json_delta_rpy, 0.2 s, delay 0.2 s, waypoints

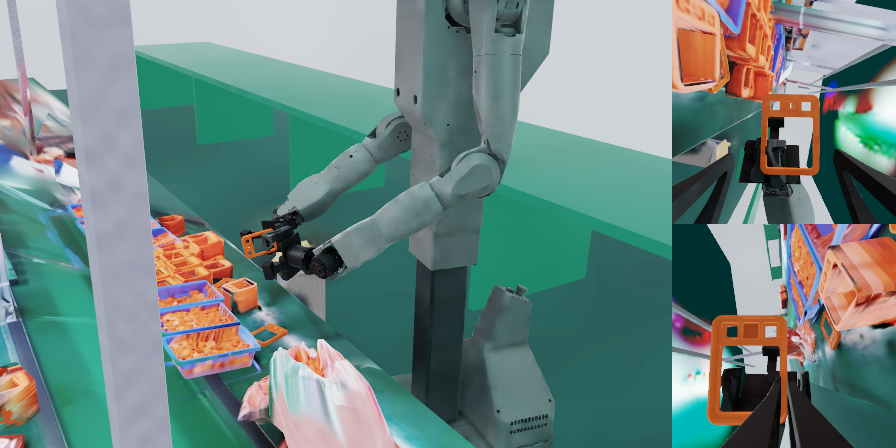R 537 -12 144, 49 87 -11, -18 -2 -98, 6. L 537 40 167, 48 -87 -9, 21 1 98, 89. Base. Camera 930 1803 897, -29 -89 -34, -95 31 0

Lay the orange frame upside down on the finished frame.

{"right": {"position": {"x": -3.8, "y": 7.6, "z": 0.0}, "rotation": {"roll": 2.5, "pitch": 1.2, "yaw": -0.5}, "grip": 0.00}, "left": {"position": {"x": 8.8, "y": 7.6, "z": -2.0}, "rotation": {"roll": -0.2, "pitch": -0.2, "yaw": 1.1}}, "base": {"forward": -0.2, "left": 0.2, "turn_left": 0.0}}
